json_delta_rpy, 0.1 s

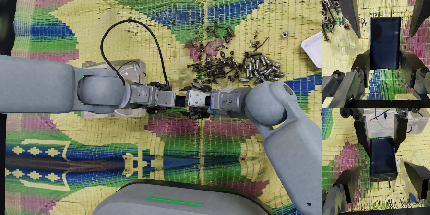R 321 0 115, 6 82 -57, 100 -8 0, 65. L 324 29 115, -2 -24 -97, -100 8 0, 37. Camera 284 -198 850, 2 34 -94, 0 -94 -34

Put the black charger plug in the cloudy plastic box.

{"right": {"position": {"x": -0.2, "y": -1.0, "z": 0.2}, "grip": 0.65}, "left": {"position": {"x": 0.7, "y": 2.2, "z": 0.2}, "rotation": {"roll": 0.1, "pitch": 0.1, "yaw": 0.1}, "grip": 0.00}}
